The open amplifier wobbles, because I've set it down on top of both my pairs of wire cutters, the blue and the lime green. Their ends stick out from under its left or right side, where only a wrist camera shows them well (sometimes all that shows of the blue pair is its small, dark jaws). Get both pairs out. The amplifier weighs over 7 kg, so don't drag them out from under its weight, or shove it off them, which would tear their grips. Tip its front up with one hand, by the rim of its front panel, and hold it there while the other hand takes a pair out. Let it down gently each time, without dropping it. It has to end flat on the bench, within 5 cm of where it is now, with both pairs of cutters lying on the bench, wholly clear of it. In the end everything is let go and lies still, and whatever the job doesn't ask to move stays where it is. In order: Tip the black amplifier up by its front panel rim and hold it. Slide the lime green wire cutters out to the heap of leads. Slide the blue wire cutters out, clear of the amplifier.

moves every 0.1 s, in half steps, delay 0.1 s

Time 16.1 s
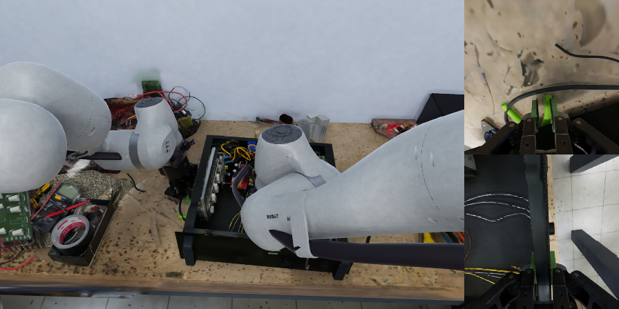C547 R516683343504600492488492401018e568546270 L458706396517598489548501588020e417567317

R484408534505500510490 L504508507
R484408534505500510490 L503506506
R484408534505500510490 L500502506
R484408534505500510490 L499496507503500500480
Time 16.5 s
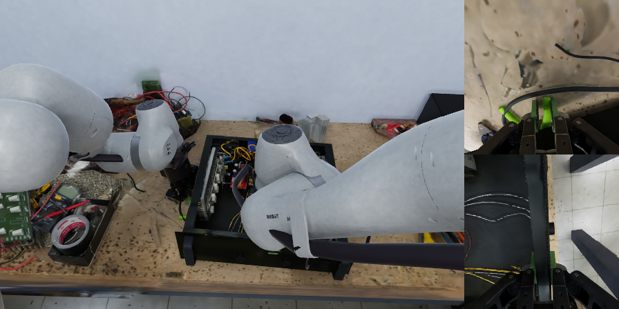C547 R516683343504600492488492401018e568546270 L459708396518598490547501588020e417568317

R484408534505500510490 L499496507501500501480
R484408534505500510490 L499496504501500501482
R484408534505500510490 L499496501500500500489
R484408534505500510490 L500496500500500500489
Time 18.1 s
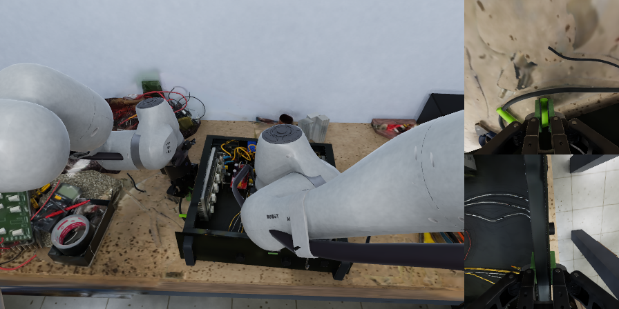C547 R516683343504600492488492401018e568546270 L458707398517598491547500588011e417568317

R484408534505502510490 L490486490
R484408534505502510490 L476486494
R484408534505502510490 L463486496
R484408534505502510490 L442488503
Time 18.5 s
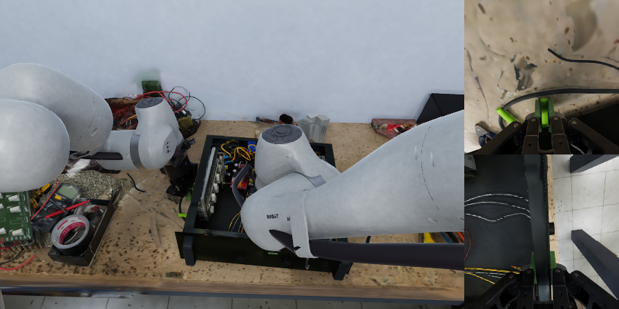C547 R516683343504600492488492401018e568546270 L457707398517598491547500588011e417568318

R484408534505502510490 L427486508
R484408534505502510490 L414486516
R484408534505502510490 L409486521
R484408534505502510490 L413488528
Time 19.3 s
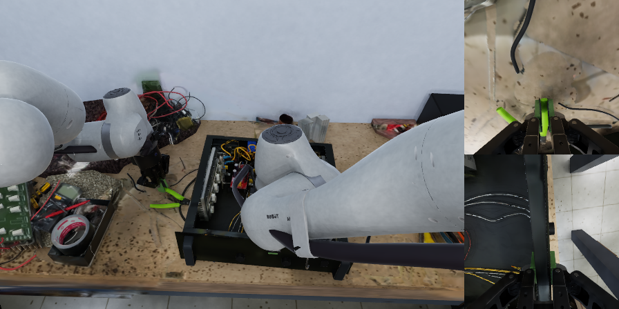C547 R516683343504600492488492401018e568546270 L434705406516598492546500589011e410569318

R484408534505502510490 L463504531497504494490
R484408534505502510490 L470504526497504494490
R484408534505502510490 L474504522498504496490
R484408534505502510490 L478504518498504496490
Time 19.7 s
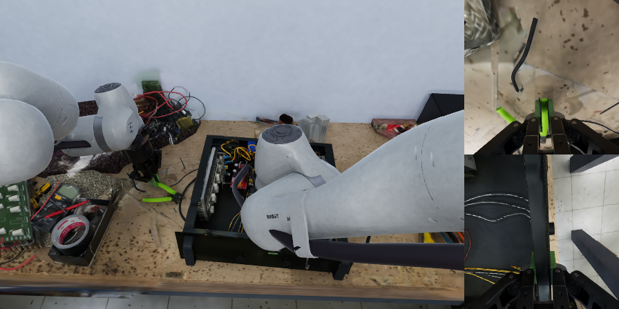C547 R516683343504600492488492401018e568546270 L428705411516598492545500589011e408571320

R484408534505502510490 L482502513498506496490
R484408534505502510490 L486502509498506496490
R484408534505502510490 L488504507498504496490
R484408534505502510490 L486508506
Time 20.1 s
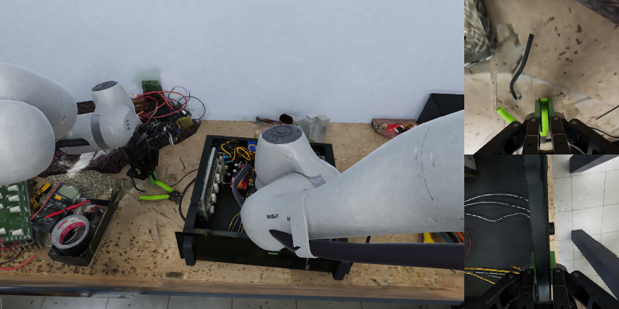C547 R516683343504600492488492401018e568546270 L426705413516598492546500589011e407573322

R484408534505502510490 L487508505497504497490
R484408534505502510490 L490508502497506497490
R484408534505502510490 L493506502497506497490
R484408534505502510490 L494504500498506496490
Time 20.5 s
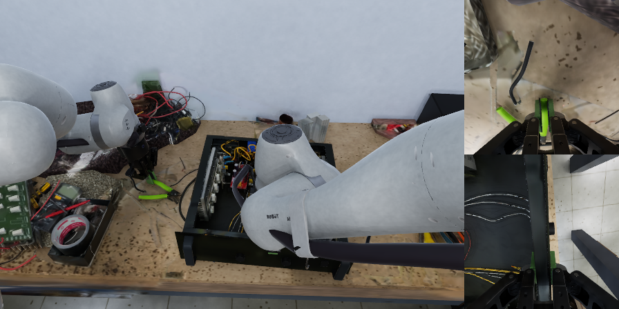C547 R516683343504600492488492401018e568546270 L425706414516598491545500589011e407574322

R484408534505502510490 L496502499
R484408534505502510490 L496502499
R484408534505502510490 L497500497
R484408534505502510490 L497500497
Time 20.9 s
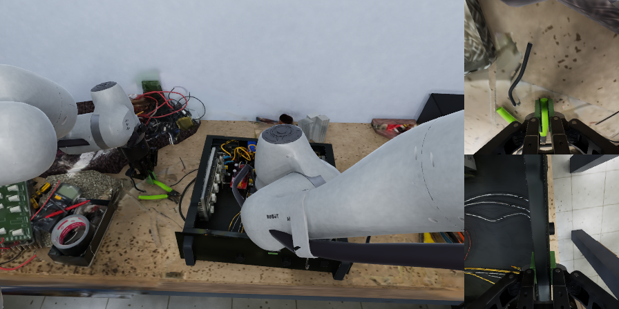C547 R516683343504600492488492401018e568546270 L425707415516598491546500589011e407574323

R484408534505502510490
R484408534505502510490
R484408534505502510490
R484408534505502510490 L506500500
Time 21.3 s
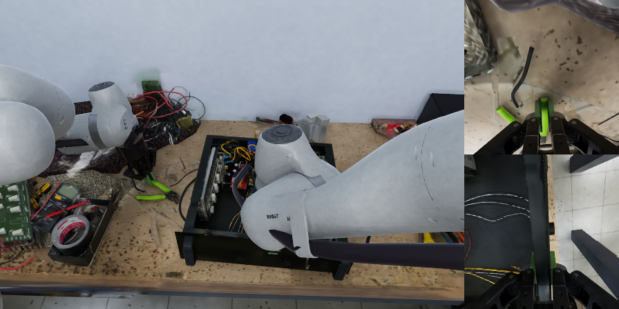C547 R516683343504600492488492401018e568546270 L424707414517598490548500588011e406575323

R484408534505502510490 L506500500
R484408534505502510490
R484408534505502510490
R484408534505502510490
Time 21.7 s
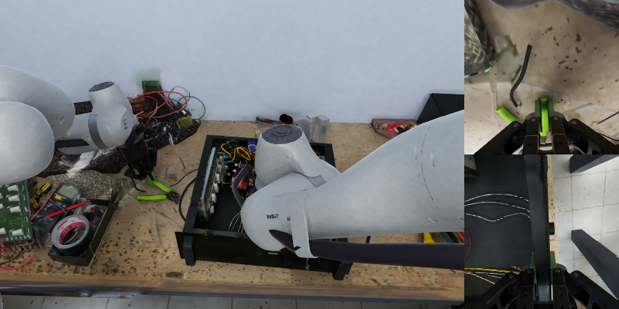C547 R516683343504600492488492401018e568546270 L424707414517598490548500588011e406575323

R484408534505502510490
R484408534505502510490 L500498500500498500527
R484408534505502510490 L500496500500498500527
R484408534505502510490 L500496500500498500527
R484408534505502510490 L500494500500498500516
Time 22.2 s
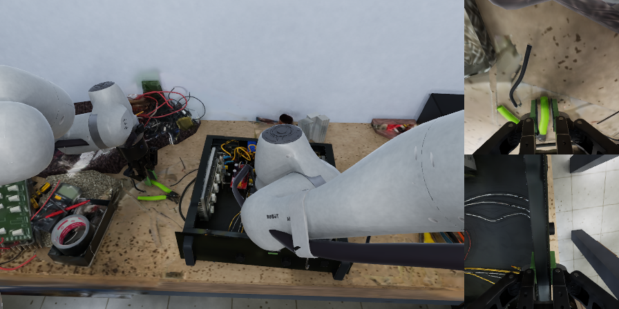C547 R516683343504600492488492401018e568546270 L424707414518598490548500588028e406575323

R484408534505502510490 L500488497
R484408534505502510490 L500480497
R484408534505502510490 L504464490
R484408534505502510490 L506450481
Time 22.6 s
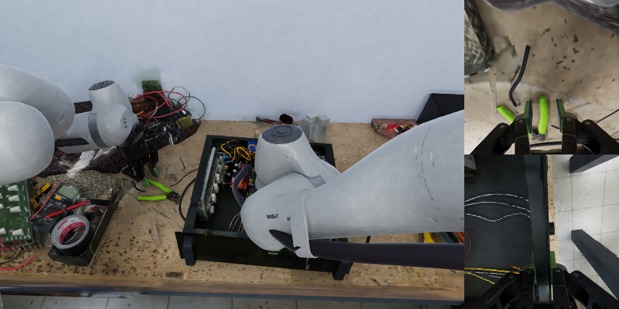C547 R516683343504600492488492401018e568546270 L424706415518598490548500588038e406574323

R484408534505502510490 L520450455500496503500
R484408534505502510490 L532454431502494504500
R484408534505502510490 L541466404502492504500
R484408534505502510490 L544476388503490506500
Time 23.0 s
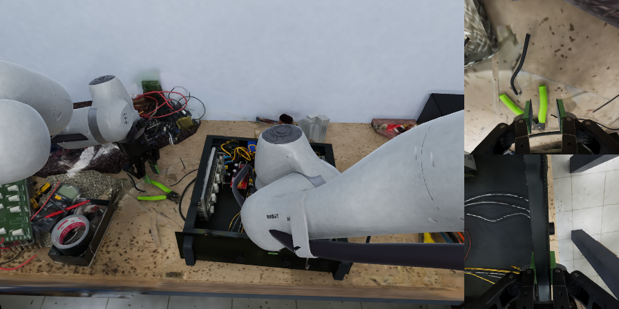C547 R516683343504600492488492401018e568546270 L427701413517598490548500588038e407571320

R484408534505502510490 L534482403504490507500
R484408534505502510490 L532484401504490507500
R484408534505502510490 L533484400506488508500
R484408534505502510490 L526486417504490507500
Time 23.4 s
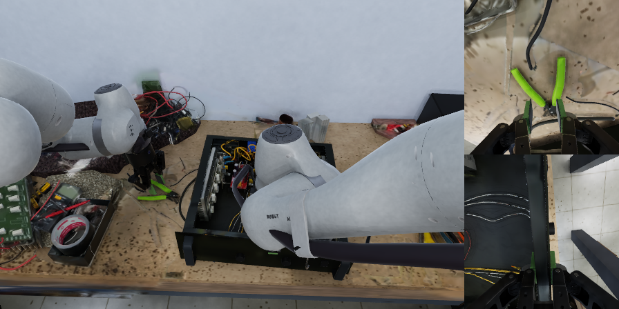C547 R516683343504600492488492401018e568546270 L433700401516598490547501588038e410564314

R484408534505502510490 L530484410504490507500
R484408534505502510490 L532482407506490505500
R484408534505502510490 L527484421506490505500
R484408534505502510490 L528482414507490507500
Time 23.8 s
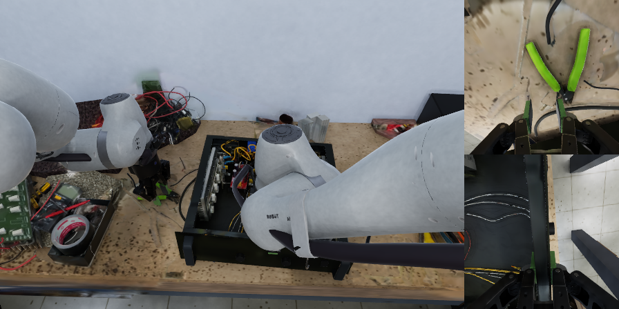C547 R516683343504600492488492401018e568546270 L438700391514599491545502589038e413560308

R484408534505502510490 L529482407507488507500
R484408534505502510490 L524482421506490505500
R484408534505502510490 L527482413506490505500
R484408534505502510490 L527480410507490507500
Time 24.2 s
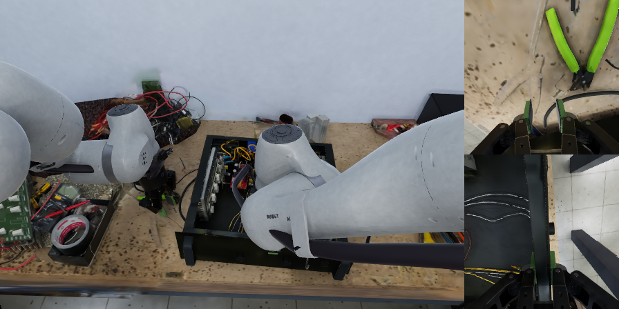C547 R516683343504600492488492401018e568546270 L444700382512599492543502590038e416556303

R484408534505502510490 L523482423509490505500
R484408534505502510490 L526486426509490505500
R484408534505502510490 L523490431507490504500
R484408534505502510490 L521492440507490504500
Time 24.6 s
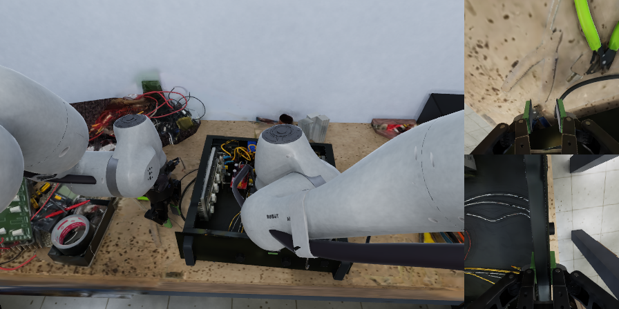C547 R516683343504600492488492401018e568546270 L449700373510599493541502591038e418553298

R484408534505502510490 L520500453506492503500
R484408534505502510490 L517506464506492503500
R484408534505502510490 L515508473506494503500
R484408534505502510490 L508506480506494503500
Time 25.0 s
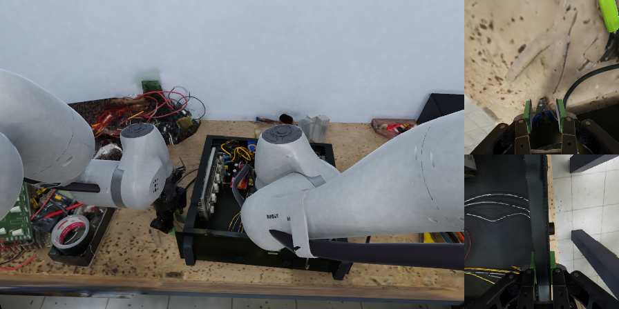C547 R516683343504600492488492401018e568546270 L452701368509599494540502592038e420552296

R484408534505502510490 L505508483504494501500
R484408534505502510490 L501512487504494501500
R484408534505502510490 L501518487504494501500
R484408534505502510490 L502520489504496501500
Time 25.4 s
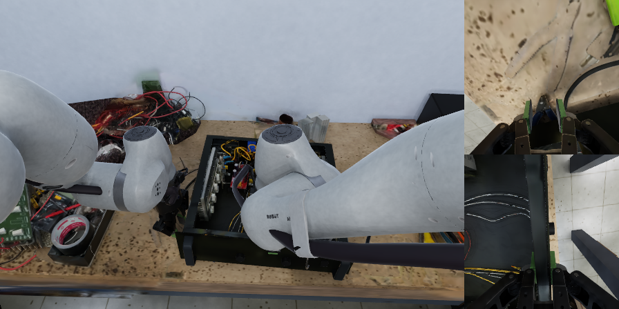C547 R516683343504600492488492401018e568546270 L454702367509599494540502592038e421552296

R484408534505502510490 L502522489504496501500
R484408534505502510490 L502520489504496501500
R484408534505502510490 L498514490504496501500
R484408534505502510490 L497510492506496503500
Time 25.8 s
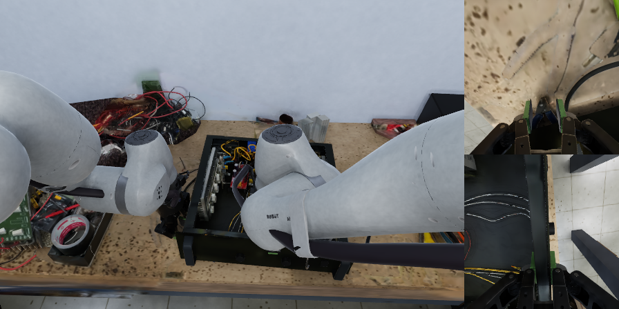C547 R516683343504600492488492401018e568546270 L455704366510599494540502592038e421553298

R484408534505502510490 L497506492504496504500
R484408534505502510490 L495504490504496504500
R484408534505502510490 L494504492504496504500
R484408534505502510490 L491504492504496504500
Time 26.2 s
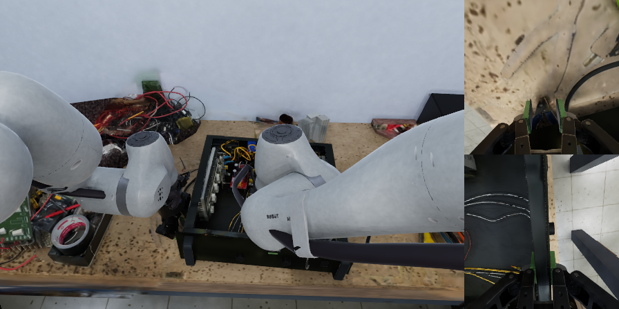C547 R516683343504600492488492401018e568546270 L455705366510599494539501592038e421554298

R484408534505502510490 L491502492
R484408534505502510490 L494500492
R484408534505502510490 L496498496
R484408534505502510490 L497494497
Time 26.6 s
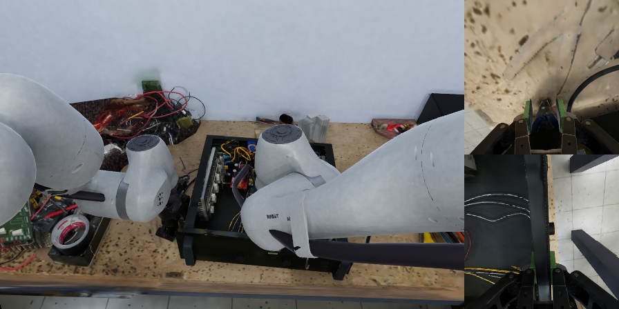C547 R516683343504600492488492401018e568546270 L455706365509600496538501593038e421554298

R484408534505502510490 L497492500
R484408534505502510490 L497492500
R484408534505502510490 L497492500
R484408534505502510490 L499494499
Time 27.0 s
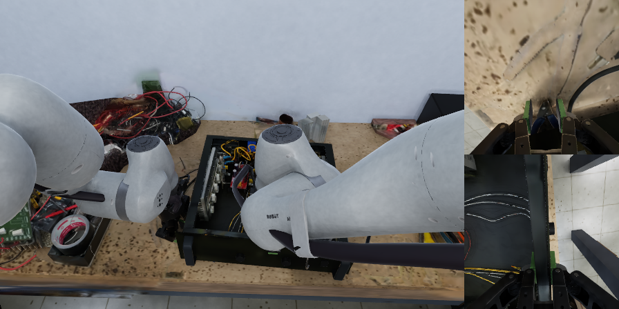C547 R516683343504600492488492401018e568546270 L454706365509600496538500593038e422554298

R484408534505502510490 L497494497
R484408534505502510490 L498496496
R484408534505502510490
R484408534505502510490
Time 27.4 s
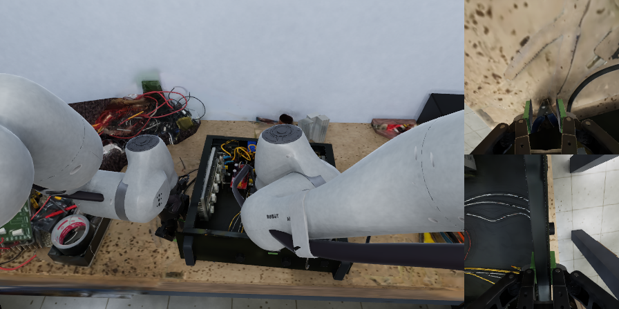C547 R516683343504600492488492401018e568546270 L454705365508600497538500593038e422553297

R484408534505502510490
R484408534505502510490
R484408534505502510490
R484408534505502510490 L500502500
R484408534505502510490 L501504501
R484408534505502510490 L503508500
R484408534505502510490 L503510500
R484408534505502510490 L503514500
R484408534505502510490 L504516501
R484408534505502510490 L504518501
R484408534505502510490 L506518503
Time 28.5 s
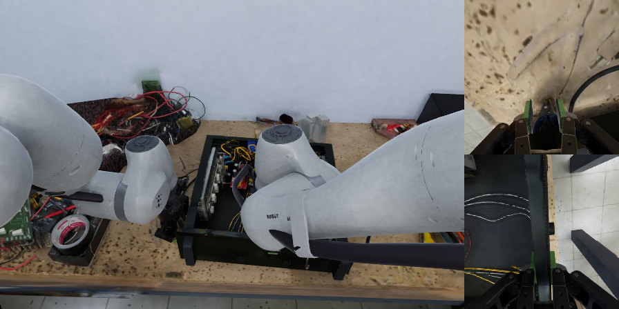C547 R516683343504600492488492401018e568546270 L454705365508600496538500593038e422553297

R484408534505502510490 L504516504500500497490
R484408534505502510490 L506516505500500497490
R484408534505502510490 L504516507500500497491
R484408534505502510490 L504516507
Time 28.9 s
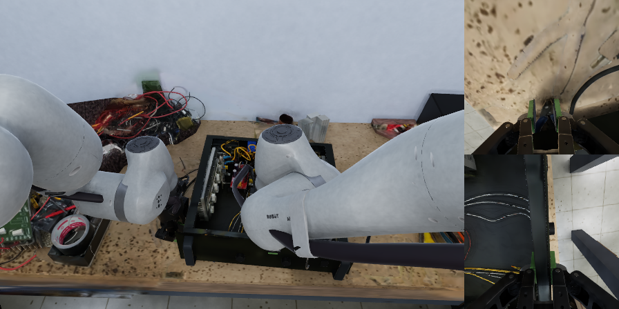C547 R516683343504600492488492401018e568546270 L454706364508600496538501593028e422553297

R484408534505502510490 L504516507
R484408534505502510490 L504514507
R484408534505502510490 L504510507
R484408534505502510490 L503504508
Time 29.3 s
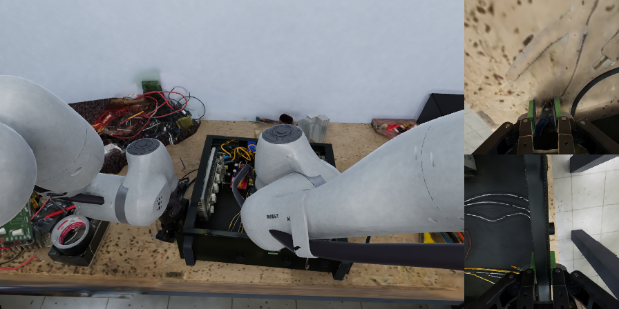C547 R516683343504600492488492401018e568546270 L454707364508600496537500593028e422554298

R484408534505502510490 L503500508
R484408534505502510490 L502496510
R484408534505502510490 L500496506500502500472
R484408534505502510490 L499498501500500500472
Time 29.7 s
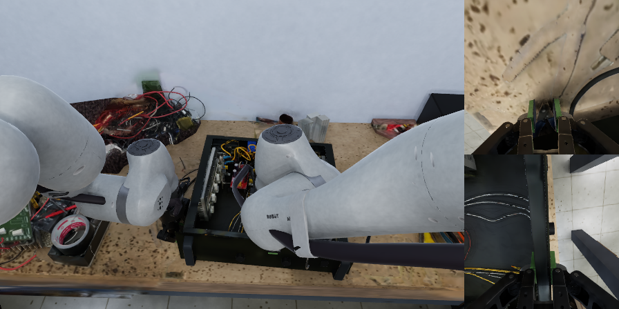C547 R516683343504600492488492401018e568546270 L455708365509600497538500593027e422554299

R484408534505502510490 L499500499499500501474
R484408534505502510490 L497500497499500501483
R484408534505502510490 L499500499499500501483
R484408534505502510490 L499500499499500501483
R484408534505502510490
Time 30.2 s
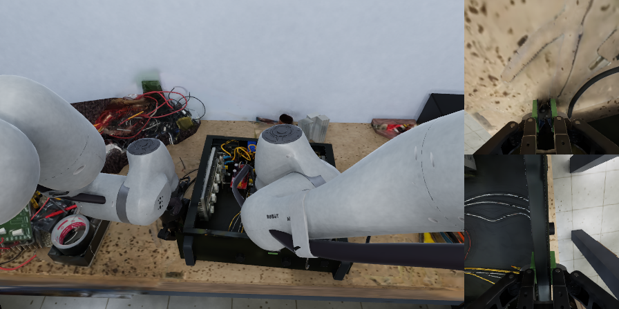C547 R516683343504600492488492401018e568546270 L455708365509600497538500593018e422554299

R484408534505502510490
R484408534505502510490
R484408534505502510490
R484408534505502510490 L501492499
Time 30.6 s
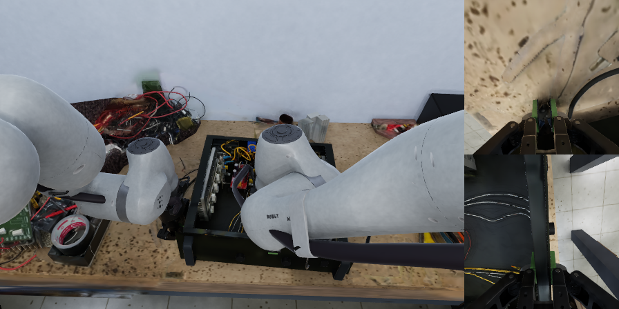C547 R516683343504600492488492401018e568546270 L454708365509600496538500593018e422554299

R484408534505502510490 L501486499
R484408534505502510490 L501480499
R484408534505502510490 L501476499
R484408534505502510490 L501476499
R484408534505502510490 L500476497
